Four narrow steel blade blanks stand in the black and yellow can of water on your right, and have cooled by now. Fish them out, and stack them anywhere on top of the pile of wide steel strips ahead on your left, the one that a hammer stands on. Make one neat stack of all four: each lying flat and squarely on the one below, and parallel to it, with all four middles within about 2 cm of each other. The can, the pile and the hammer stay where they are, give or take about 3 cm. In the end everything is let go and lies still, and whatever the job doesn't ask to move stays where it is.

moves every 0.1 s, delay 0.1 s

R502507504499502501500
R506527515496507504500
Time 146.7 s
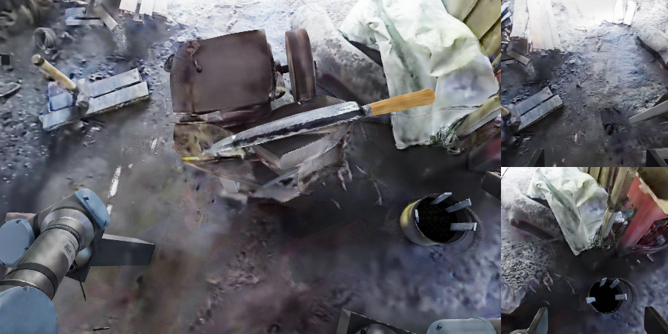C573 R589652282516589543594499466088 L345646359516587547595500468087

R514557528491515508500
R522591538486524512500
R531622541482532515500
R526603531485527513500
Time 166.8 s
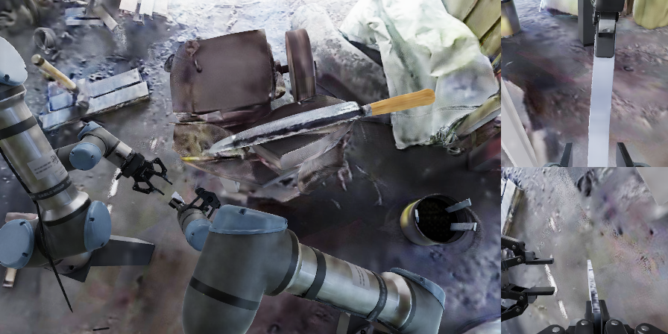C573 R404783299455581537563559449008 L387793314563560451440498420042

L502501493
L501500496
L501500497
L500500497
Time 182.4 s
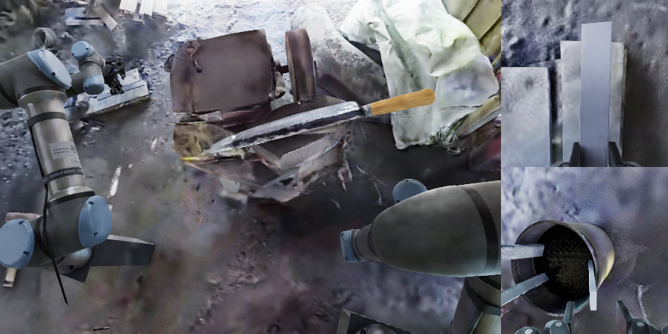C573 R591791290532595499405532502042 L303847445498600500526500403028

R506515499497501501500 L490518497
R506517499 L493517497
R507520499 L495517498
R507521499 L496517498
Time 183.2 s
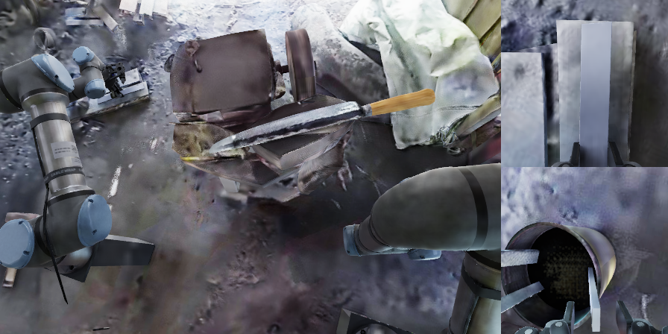C573 R593799290531595495405531502042 L300854444498600500526500403028

R503506500500500500460 L499507499
R502503500500500500460 L499506499499500500514
R501500500 L500505499499500500514
R500498500500500500474 L500504498499500500514
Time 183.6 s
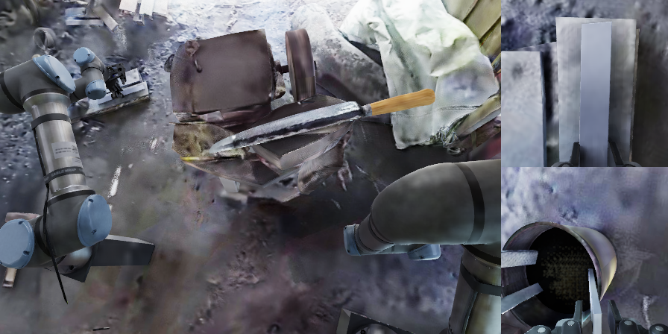C573 R594801290531595495405531502019 L299855444498600500526500403028

R500497500500500500490 L500503498499500500514
R499496500500500500492 L501499498499500500509
R499495500500500500492 L501496497
R499495500500500500492 L501493498
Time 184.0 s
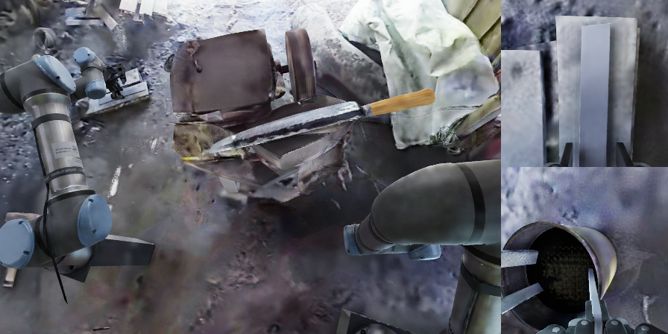C573 R594800290531595495405531502008 L299855444498600499526500403042

R499492500 L501487499
R499490500 L500481500
R499487500 L500478500
R499486500 L500475500
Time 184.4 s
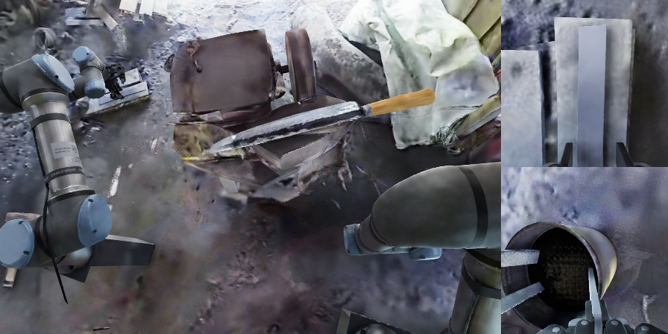C573 R594799290531595495405531502008 L299853444498600499526499403042

R499485500 L500475500
R499489500 L500481501
R499492500 L500486501
R500495500 L500492501
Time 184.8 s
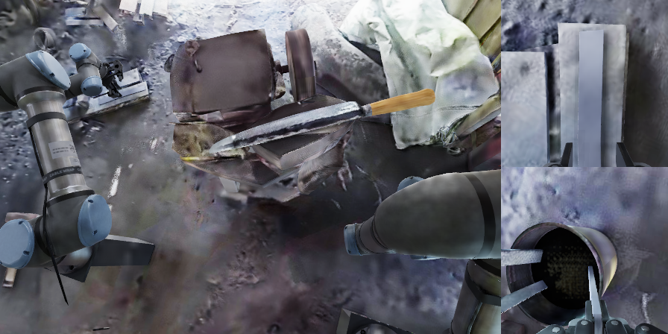C573 R594796290531595495405531502008 L299848444498600499526499403042

R500497500 L500495500
R500498500 L500497500
L500497500
L500498500
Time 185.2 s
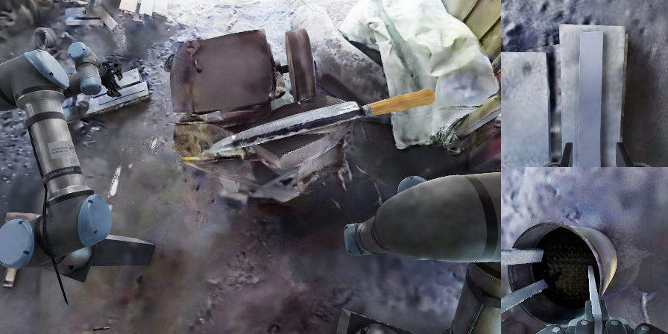C573 R594795290531595495405531502008 L299847444498600499526499403042

hold
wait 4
R499496501
R498485503502500500492
R496468505503500500492
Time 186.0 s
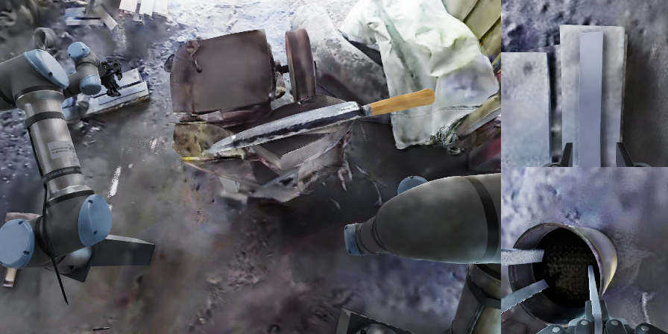C573 R594794290531595495405531502008 L299846444498600499526499403042

R494449505505500500492
R493431504507500500492
R492418500509501500492
R491410494510501500492
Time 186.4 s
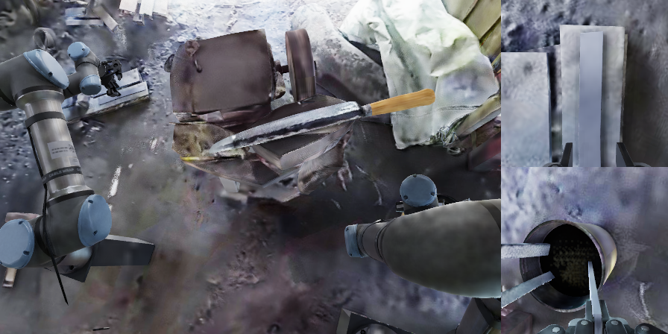C573 R592781291530595500405530503008 L299846444498600499526499403042

R491408488511501500492
R492412481511501500492
R493421477510501500492
R495433475509501500492
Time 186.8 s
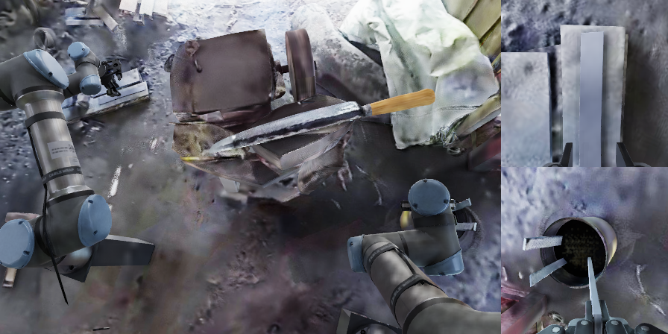C573 R590762289530595507405530507008 L299846444498600499526499403042

R496447476508500500492
R497462480506500500492
R498476486504500500492
R499486492
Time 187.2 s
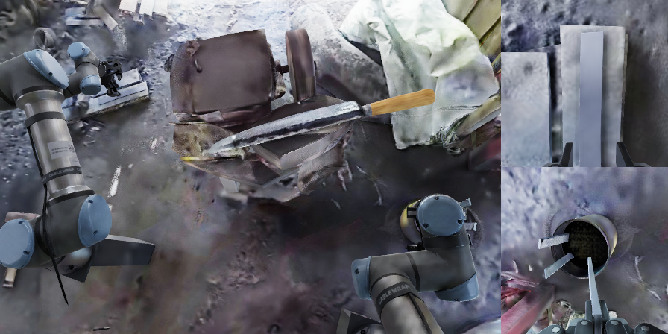C573 R589748283530594513405529509008 L299846444498600499526499403042

R500493496
R500497498
hold
hold
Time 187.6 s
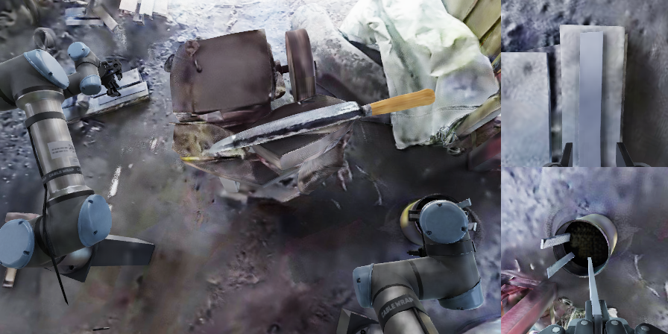C573 R589745282530594515405529510008 L299846444498600499526499403042

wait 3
R496502502499498500492
R483507506498493501492
R463514511496484501492
R438522516494474501492
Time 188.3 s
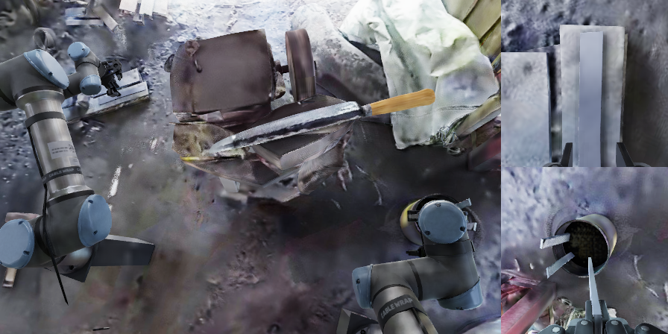C573 R588746282530594515405529508008 L299846444498600499526499403042

R414530517492464501492
R393537513490455501492
R378542504488448501492
R402534499490459501492
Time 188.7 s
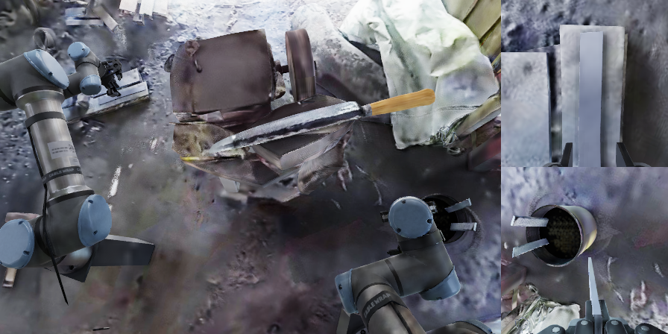C573 R569752286525595516406528480008 L299846444498600499526499403042

R398535489489455500492
R396536478489453499492
R390539467488448498492
R391539457488446497492
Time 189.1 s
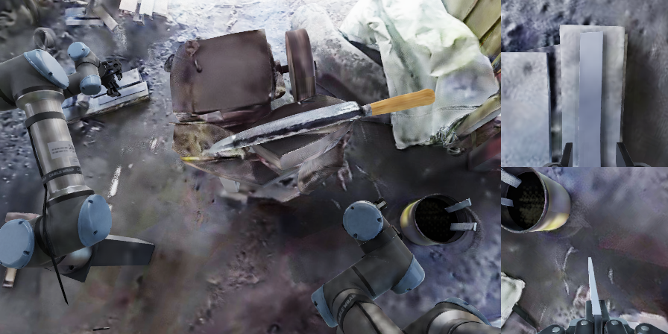C573 R543761285519597516421524444008 L299846444498600499526499403042

R400537450488447497492
R414533448489452497492
R432527452491460497492
R452520462494470498492
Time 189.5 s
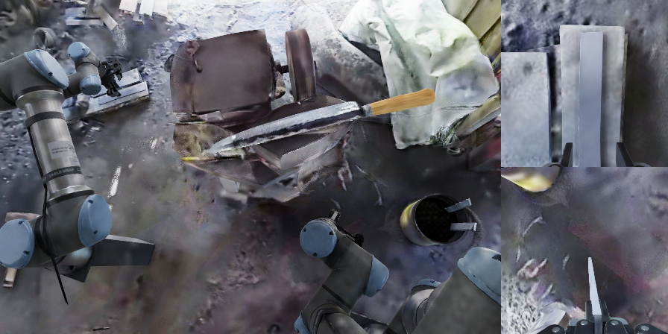C573 R517771273514598513457518411008 L299846444498600499526499403042

R470513475496481498492
R483508485498489499492
R492504492499494499492
R496502496499497500492
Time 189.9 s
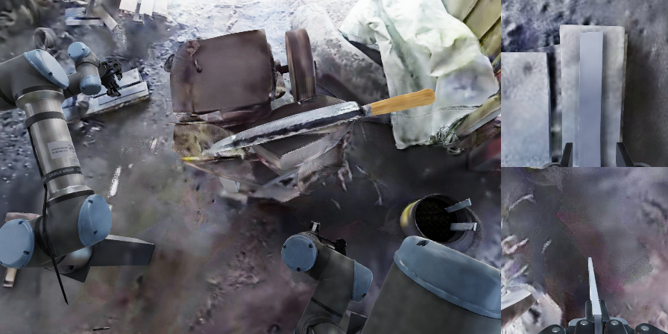C573 R510774267513598512471516406008 L299846444498600499526499403042

R498501498
hold
hold
R495500502500498501492
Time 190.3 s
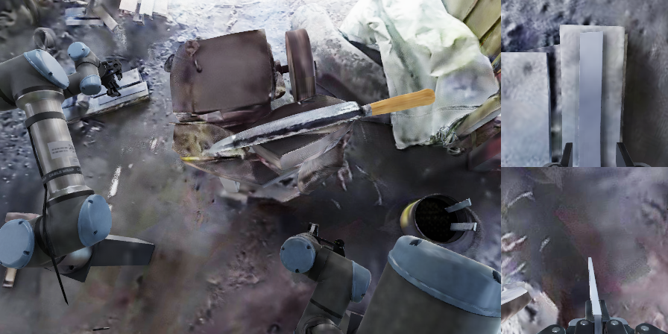C573 R509774266513598512473515405008 L299846444498600499526499403042

R481500509501494502492
R459501519502488504492
R432502530504480507492
R406503540507471510492
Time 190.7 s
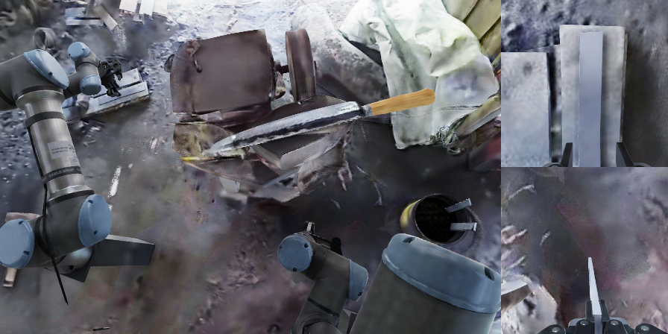C573 R505774268511599513477515404008 L299846444498600499526499403042

R383503547509464512492
R404503539508470509492
R391503541510466510492
R381504541513463510492
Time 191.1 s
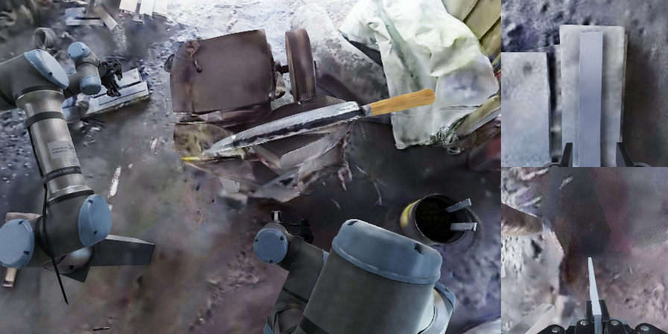C573 R481775278499598520501520402008 L299846444498600499526499403042

R403503533511470508492
R390505534514466509492
R383506533516463509492
R373507533519460510492
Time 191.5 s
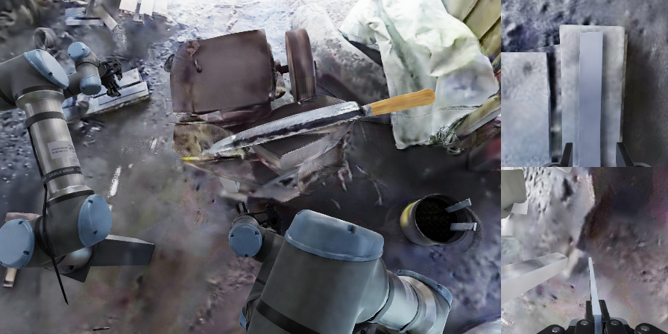C573 R456776287485595527526530408008 L299846444498600499526499403042

R399505525516468508492
R401506522517468507492
R408506518518470507492
R412506515518472506492
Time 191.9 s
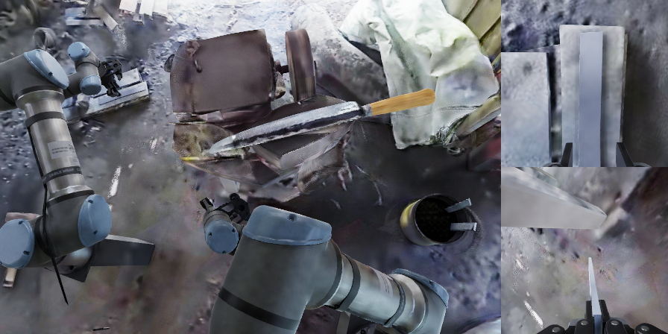C573 R429778293469589533549544425008 L299846444498600499526499403042

R423505512517475506492
R441504509513481504492
R461502506509488503492
R477501504505493502492
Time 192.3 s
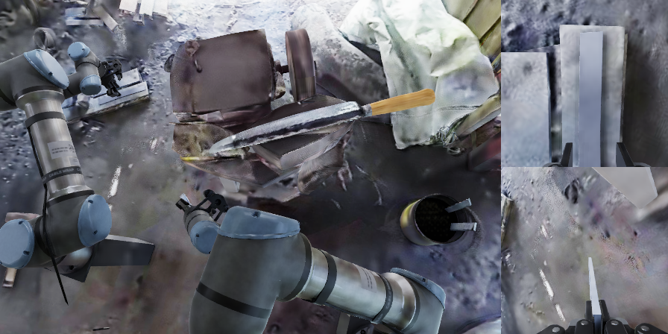C573 R409780297457582537561557445008 L299846444498600499526499403042

R488500502503496501492
R494499501
R497499501
hold
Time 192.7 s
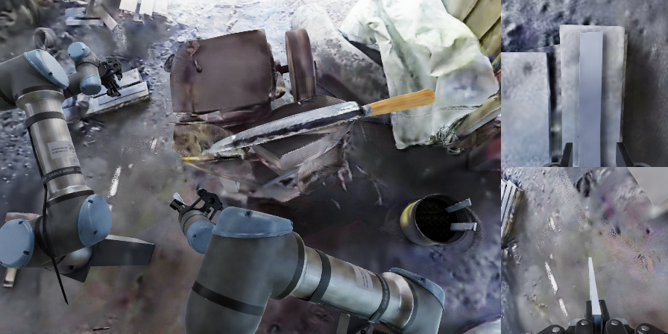C573 R406780297455581537563558448008 L299846444498600499526499403042

hold
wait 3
L503500497500502499500
L512499487498505497500
L526498471496509494500
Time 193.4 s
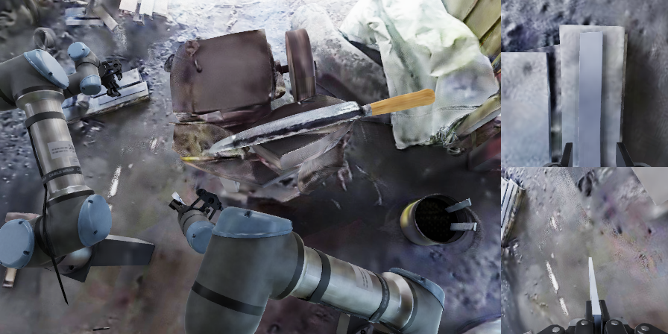C573 R406780297455581537563559449008 L299847443498600499525499403042

L543496452493515490500
L562492430490520485500
L578487408488525480500
L565488422490520483500
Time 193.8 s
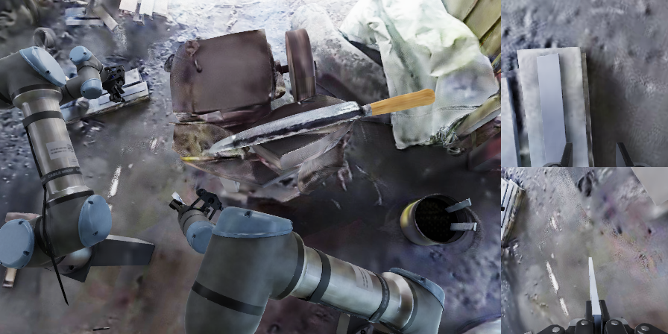C573 R406780297455581537563559449008 L311846431507599492512491401042

L575482407489523480500
L584473391489525476500
L568477410491520481500
L579467391491523476500
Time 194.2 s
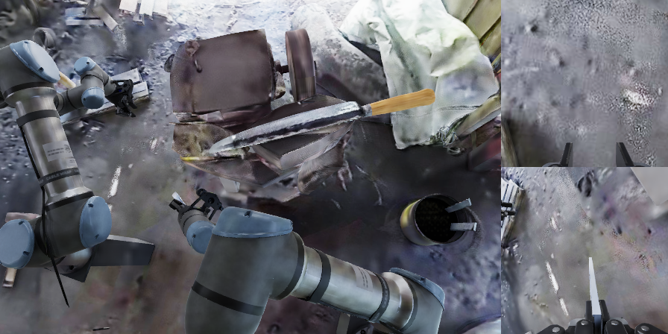C573 R406780297455581537563559449008 L329841408521596480490482402042

L559473418494517482500
L571463397493520477500
L582451378493521473500
L568458398494517478500
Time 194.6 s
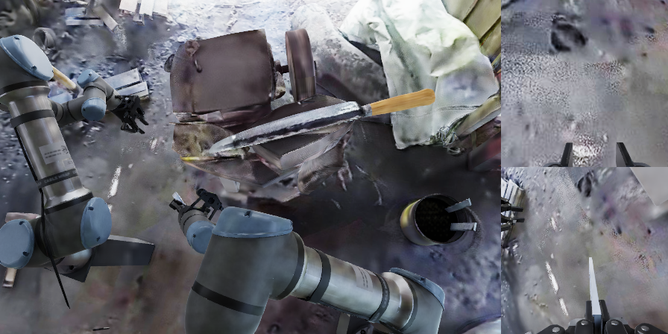C573 R406780297455581537563559449008 L343835388532590471474479406042

L576447382494518474500
L555459413496513481500
L562448397495514477500
L567439386496514475500
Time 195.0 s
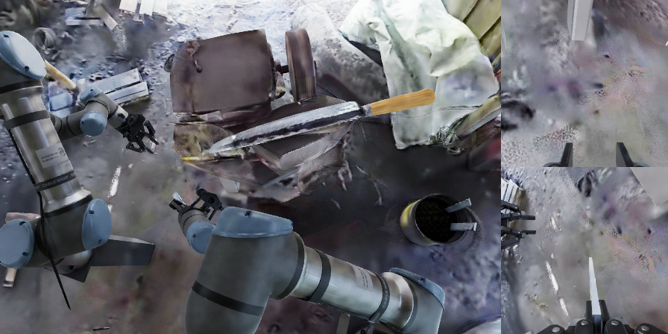C573 R406780297455581537563559449008 L360824362544581461456482412042

L555449407497511479500
L557443400497511478500
L555441401497510478500
L553440403498509478500
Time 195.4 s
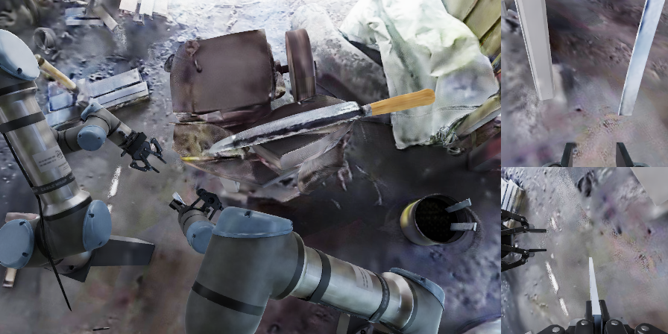C573 R406780297455581537563559449008 L375809335555570453444489418042

L547444413498508480500
L536456433499506484500
L524470455499504490500
L514482474499502494500
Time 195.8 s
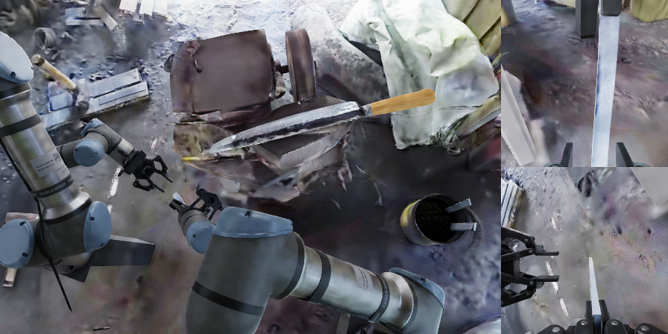C573 R406780297455581537563559449008 L386797315562560449438497422042

L507491486500501497500
L504496493
L502498497
hold
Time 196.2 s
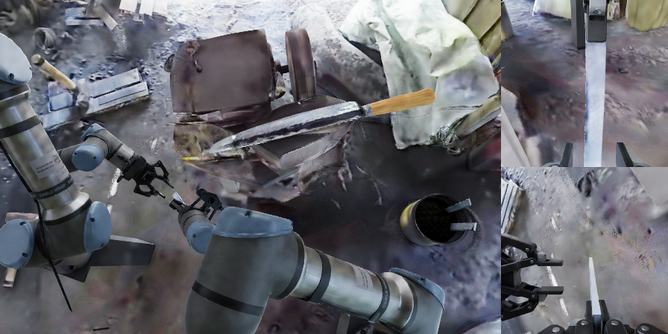C573 R406780297455581537563559449008 L387795312563558448437499422042

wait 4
L503504497
L507507494
L510511490
L513513487
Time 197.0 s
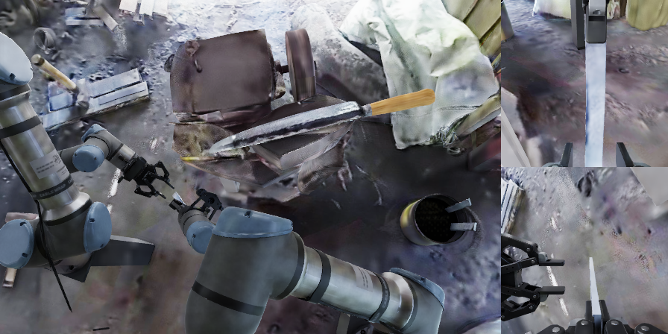C573 R406780297455581537563559449008 L388795311563558448437500423042

L514514486499499499500
L514515486
L515515486
L512513488
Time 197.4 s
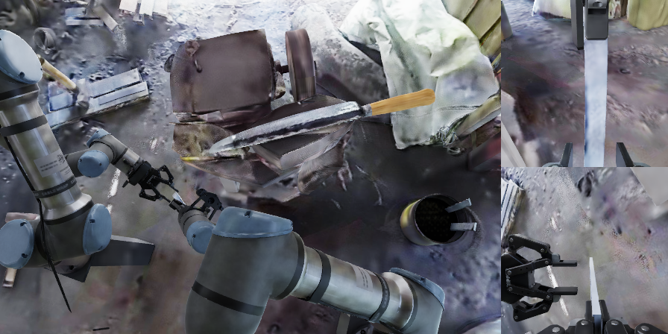C573 R406780297455581537563559449008 L391798308563558449437500422042

L511511489
L509509491
L506506493
L504504495
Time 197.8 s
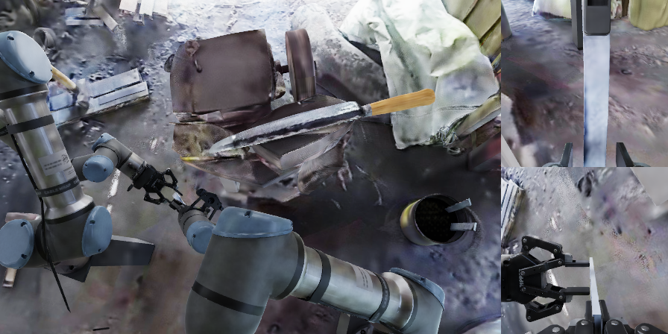C573 R406780297455581537563559449008 L394801306564558449437500422042

L503503496500500500460
L502502497500500500460
L501501498500500500460
hold
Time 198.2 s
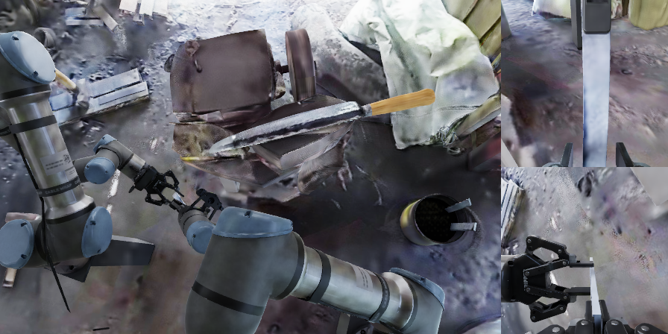C573 R406780297455581537563559449008 L395802305564558449437500422034

L500500499500500500473
L500500500500500500476
R500500500500501500534 L500500500500500500476
R501500500500501500534 L500500500500500500476
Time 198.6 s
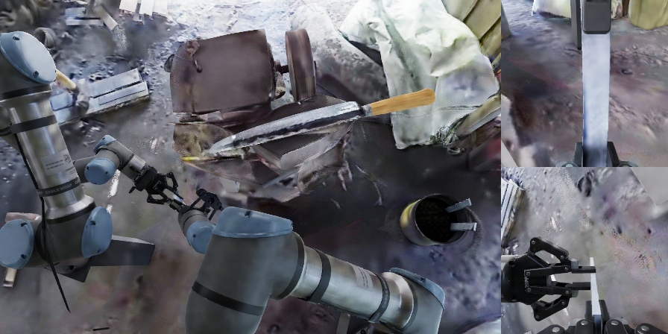C573 R406780297455581537563559449008 L395802305564558449437500422024

R502498499500501500534
R503496498500500500534
R505493496500500500522
R506491495500500500505
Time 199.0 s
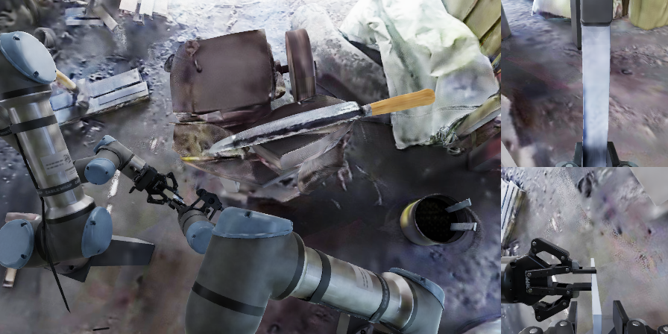C573 R406779297455581538562559448039 L395802305564558449437500422024

R507489494
R507489494
R507489494
R507490494
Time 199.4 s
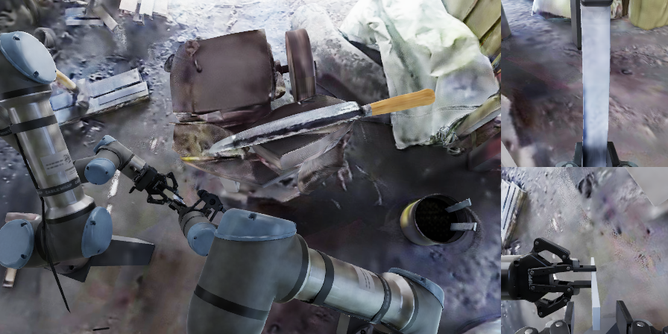C573 R408777296455581538562559448042 L395802305564558449437500422024

R506491495
R506492495
R505493496
R505494496
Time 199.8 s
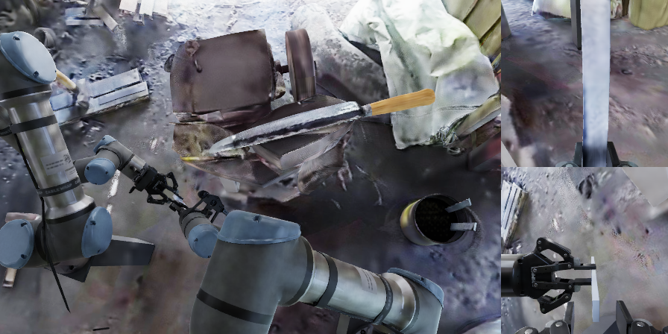C573 R409774295455581538562559448042 L395802305564558449437500422024

R505494496
R504495496
R504495497
R503497497
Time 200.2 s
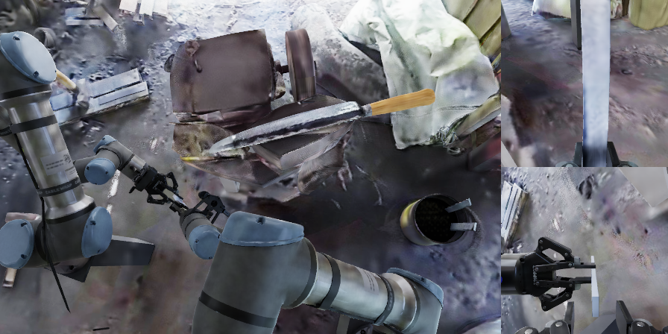C573 R410772294455581538562559448042 L395802305564558449437500422024

R503493497 L500497500
R504489497 L500494500
R503490497 L500494500
R503492498 L500495499
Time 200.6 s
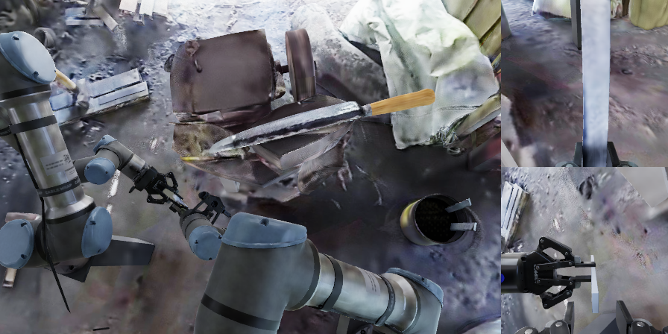C573 R410770293455581538562559448042 L395801305564558449437500422024

R502495499 L500497499
R501498499
hold
hold
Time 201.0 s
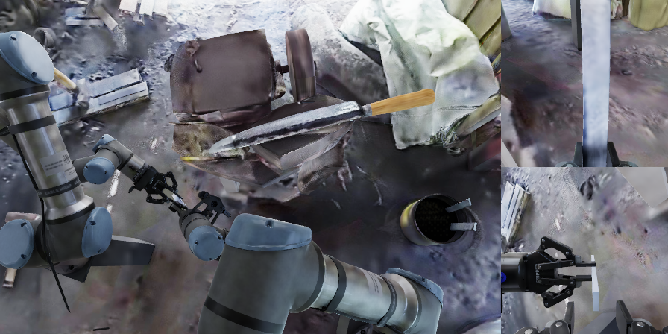C573 R411769293455581538562559448042 L395801305564558449437500422024

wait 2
L498503505
L491513518500499504490
L481528539500497509490
L467545566501495515490
L453561592502491521490
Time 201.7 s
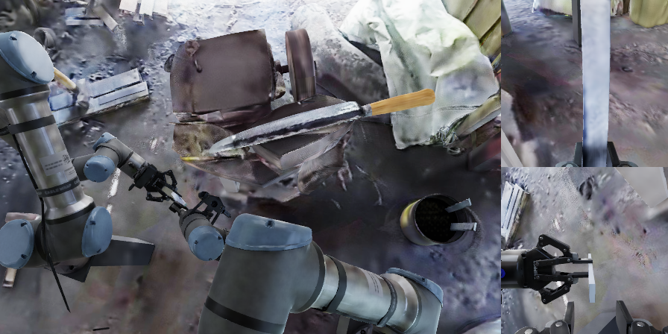C573 R411769293455581538562559448042 L393803309562560449438498422024

L459552579502493518490
L447560598503490522490
L434566617504486526490
L445554597504488522490
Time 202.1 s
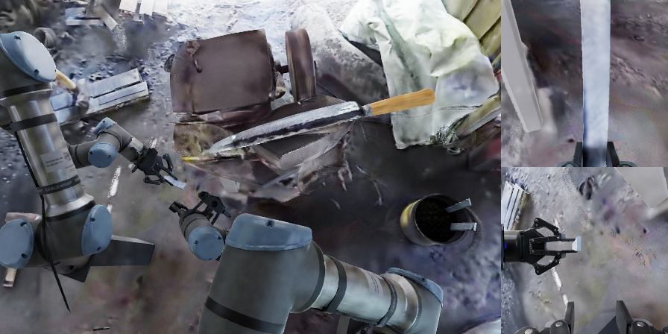C573 R411769293455581538562559448042 L383816329555570454444490418024

L430559618505484526490
L447543588504488519490
L430548610506483524490
L446536584504487518490
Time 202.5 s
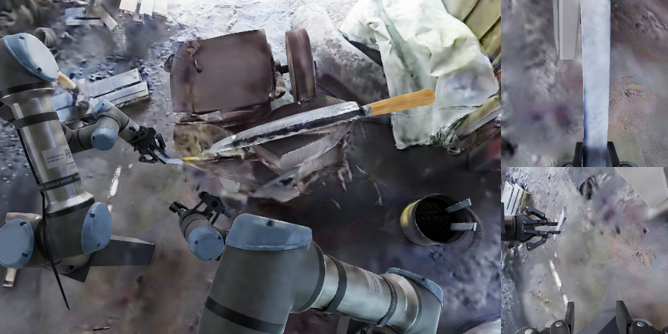C573 R411769293455581538562559448042 L368830355545581463457483412024

L427540608506482523490
L443530583505486518490
L425532605507480523490
L441523580506484517490
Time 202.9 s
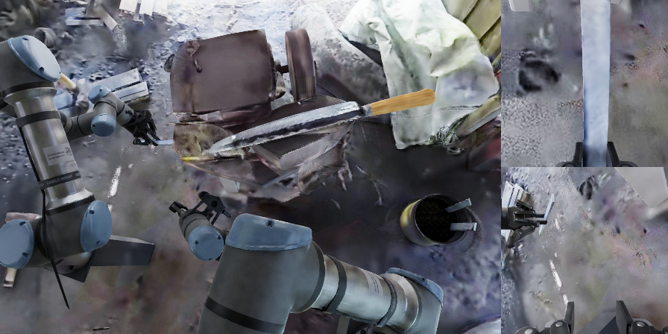C573 R411769293455581538562559448042 L353839378534590471471481406024

L424523600508479521490
L411521612510475524490
L426516592509480519490
L418512598510477521490
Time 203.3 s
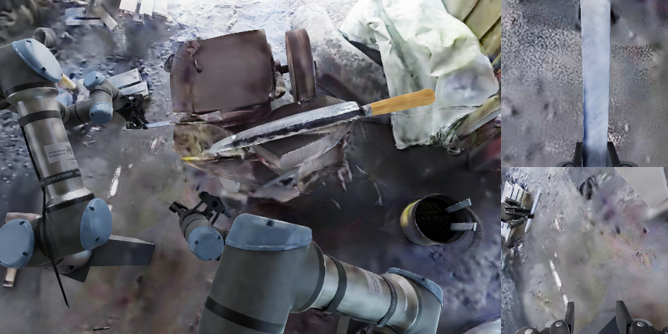C573 R411769293455581538562559448042 L335844401522596482491483402024

L417506594511476520490
L417502592511476519490
L424499581510478517490
L441498562508483513490
